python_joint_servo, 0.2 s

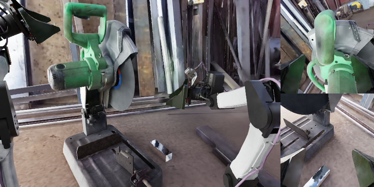R joints -11 77 48 30 -69 1, 363 -220 272, 53 85 0, 85 -53 -1, 86. L joints 14 105 116 71 68 -60, 379 232 586, 28 -89 36, -85 -41 -34, 86. Camera -321 118 577, 90 -26 -35, -27 -96 1
right.servo_j([-0.190, 1.352, 0.835, 0.518, -1.210, 0.011])
right.gripper.move(0.086)
left.servo_j([0.251, 1.824, 2.025, 1.234, 1.193, -1.046])
left.gripper.move(0.086)

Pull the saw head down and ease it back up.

right.gripper.move(0.087)
left.servo_j([0.252, 1.826, 2.032, 1.225, 1.192, -1.047])
left.gripper.move(0.087)
